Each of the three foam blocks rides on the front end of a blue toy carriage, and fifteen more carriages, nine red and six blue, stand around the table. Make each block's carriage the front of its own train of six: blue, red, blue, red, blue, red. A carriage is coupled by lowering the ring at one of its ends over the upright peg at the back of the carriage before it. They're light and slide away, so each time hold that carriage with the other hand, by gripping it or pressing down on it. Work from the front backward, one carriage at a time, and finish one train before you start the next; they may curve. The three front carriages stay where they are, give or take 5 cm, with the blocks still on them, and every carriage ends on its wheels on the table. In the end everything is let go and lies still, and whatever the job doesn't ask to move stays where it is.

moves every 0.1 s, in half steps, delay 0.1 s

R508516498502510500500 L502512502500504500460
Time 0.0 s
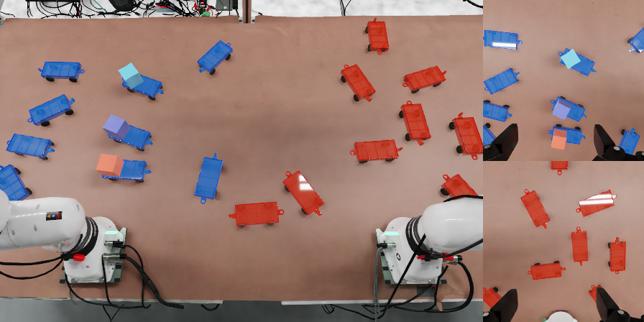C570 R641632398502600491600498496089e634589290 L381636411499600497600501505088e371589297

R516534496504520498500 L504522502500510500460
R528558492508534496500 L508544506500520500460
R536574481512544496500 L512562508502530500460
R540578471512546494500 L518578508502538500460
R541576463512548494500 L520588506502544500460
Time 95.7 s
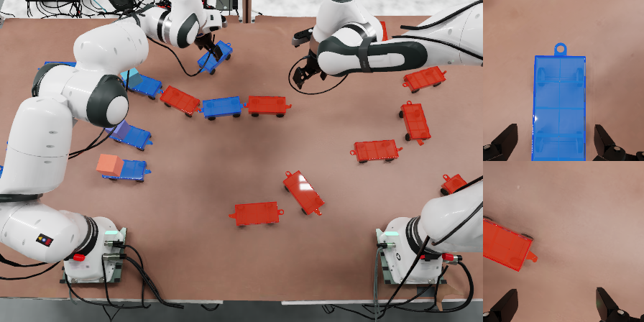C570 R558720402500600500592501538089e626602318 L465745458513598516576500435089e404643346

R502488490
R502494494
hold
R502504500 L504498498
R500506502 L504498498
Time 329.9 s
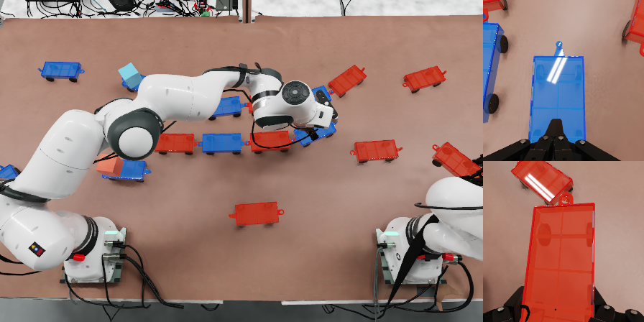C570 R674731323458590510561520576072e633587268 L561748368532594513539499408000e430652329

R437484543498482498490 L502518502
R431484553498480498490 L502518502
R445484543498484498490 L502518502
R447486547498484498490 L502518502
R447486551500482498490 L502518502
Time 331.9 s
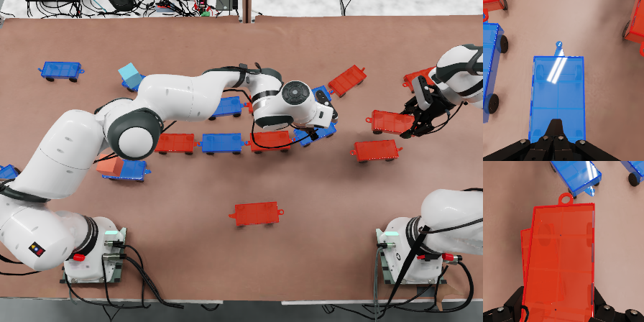C570 R630730365460590486505517598072e635589288 L561748368532594513539499408000e430652329

R461504553494480496490 L502518502
R459504559492476496490 L502518502
R471504547492480494490 L502518502
R471512549492480494490 L502518502
R471518553494478492490 L502518502
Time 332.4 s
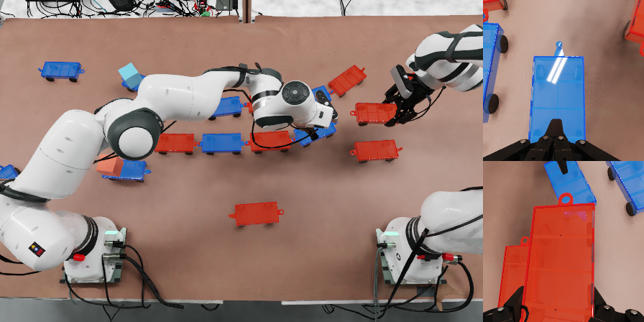C570 R619731375461590480491517598072e636592299 L561748368532594513539499408000e430652329

R469522555494476492490 L502518502
R475518546494480492490 L502518502
R489528534494488492490 L502518502
R502534522494492492490 L502518502
R514536514494496492490 L502518502
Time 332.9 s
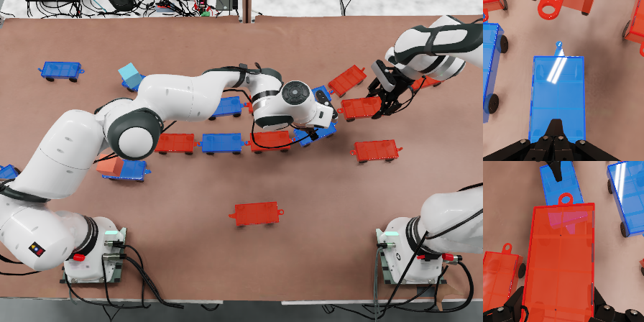C570 R611735382463590476479517596072e637596309 L561748368532594513539499408000e430652329

R518534512496498492490 L502518502
R518528512498498492490 L502518502
R518522510498498492490 L502518502
R520518508500498490490 L502518502
R520516508500498490490 L502518502
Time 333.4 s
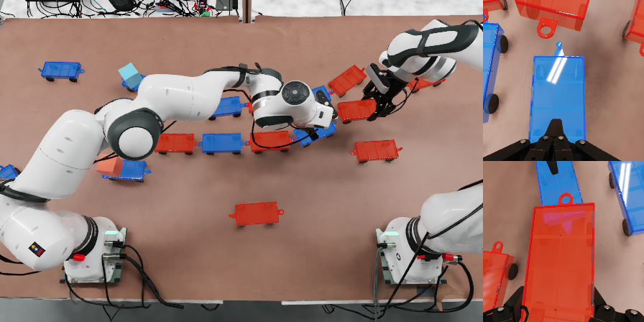C570 R610742384463589473477519595072e638600315 L561748368532594513539499408000e430652329

R522516506500498490490 L502518502
R522516504500500492490 L502518502
R522510504500500492490 L502518502
R522506504500500492490 L502518502
R522500504500498492490 L502518502
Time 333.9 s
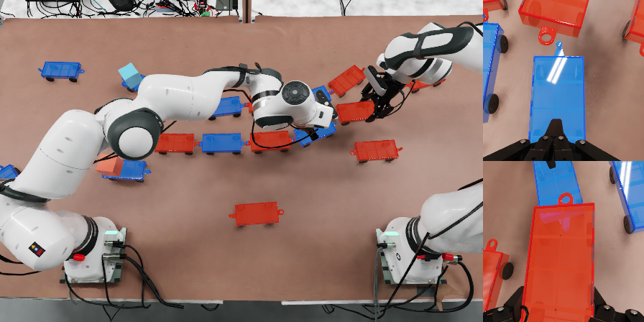C570 R610745384464589473477519595072e638601317 L561748368532594513539499408000e430652329

R522498504500498492490 L502518502
R522498504500498492490 L502518502
R522498504500498492490 L502518502
R522498504500498492490 L502518502
R520498504500500492490 L502518502
R516498502498502494490 L502518502
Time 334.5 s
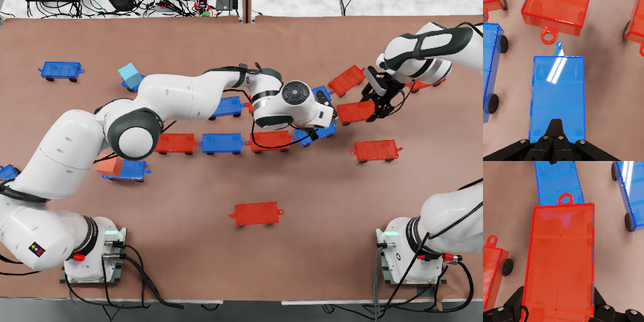C570 R612745384466590473476519595072e638601317 L561748368532594513539499408000e430652329

R512498500 L502518502
R508498498 L502518502
R508498498 L502518502
R508498498 L502518502
R508498498 L502518502
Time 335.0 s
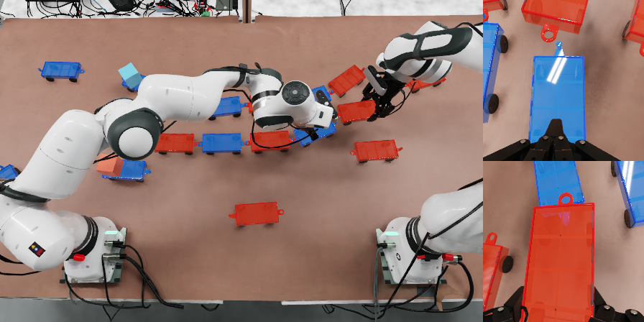C570 R612745385467591473476520595072e638601317 L561748368532594513539499408000e430652329

R506498498 L502518502
R506498498 L502518502
R506498498 L502518502
R506498498 L502518502
R504498498 L502518502
R504498498 L502518502
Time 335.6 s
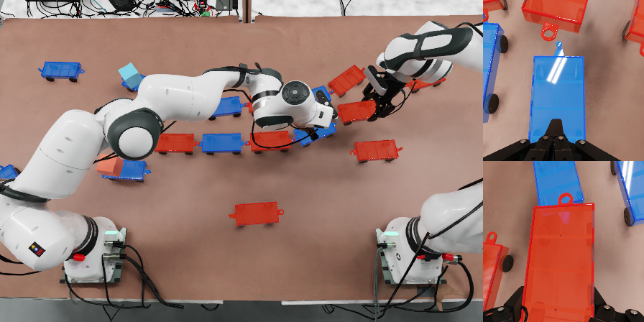C570 R613745385468591473477520595072e638601317 L561748368532594513539499408000e430652329

L502518502
L502518502
L502518502
L502518502
L502518502
L502518502
